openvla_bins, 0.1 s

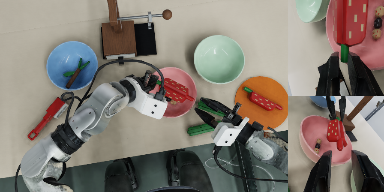R 139 24 729, -77 -53 36, 38 -83 -41, 25. L 27 -36 754, 60 -28 75, -30 79 54, 9. Camera 816, 0 -19 -98

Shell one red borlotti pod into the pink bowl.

128 128 128 128 128 128 81 128 128 128 128 128 128 0
